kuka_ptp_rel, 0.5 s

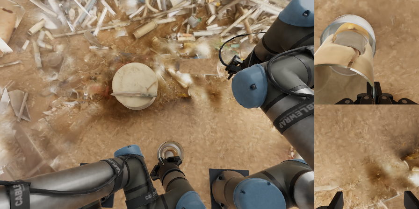R joints -69 -73 -122 -75 89 229, 381 -274 350, 0 0 -100, 46 89 0, 83. L joints -156 -85 -147 -41 117 -280, 102 6 178, 37 24 -90, -54 84 0, 5. Camera 82 7 906, 34 4 -94, 4 -100 -2

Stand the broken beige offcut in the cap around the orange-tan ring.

R: GRIP(83.5)
L: PTP_REL {A1 0.17, A2 -3.76, A3 -1.28, A4 5.13, A5 0.01, A6 0.19}
L: GRIP(0.3)
